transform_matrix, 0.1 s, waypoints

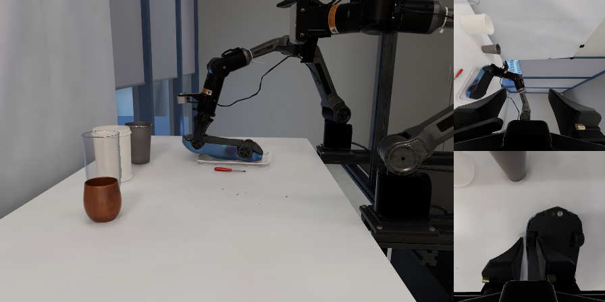R 457 -156 89, 29 1 -96, -6 -100 -3, 23. L 218 127 397, 73 -69 -3, -1 -5 100, 83. Camera 273 1023 321, 8 -97 -23, -100 -8 0
right matrix: 0.957 -0.060 0.286 0.457 -0.065 -0.998 0.011 -0.156 0.284 -0.029 -0.958 0.089; gripper: 0.023
left matrix: 0.687 -0.006 0.727 0.218 0.726 -0.050 -0.686 0.127 0.040 0.999 -0.030 0.397; gripper: 0.083

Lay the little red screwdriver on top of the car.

right matrix: 0.959 -0.062 0.276 0.437 -0.066 -0.998 0.006 -0.144 0.275 -0.024 -0.961 0.116
left matrix: 0.684 0.001 0.729 0.218 0.728 -0.049 -0.684 0.127 0.035 0.999 -0.034 0.397; gripper: 0.084
